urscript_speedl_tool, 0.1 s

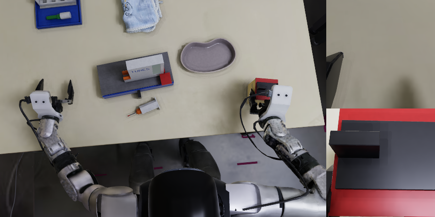R 303 855 177, 6 58 81, 100 1 -8, 66. L -334 880 217, -1 29 96, 100 7 -1, 81. Camera 921, 0 99 15, 100 0 0

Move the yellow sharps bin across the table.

speedl(in_tool([0.018, 0.124, 0.040, -0.18, -0.01, 0.11]), a=5) # right
rq_move(91) # right
speedl(in_tool([0.000, 0.000, 0.000, 0.00, 0.00, 0.00]), a=5) # left
rq_move(0) # left
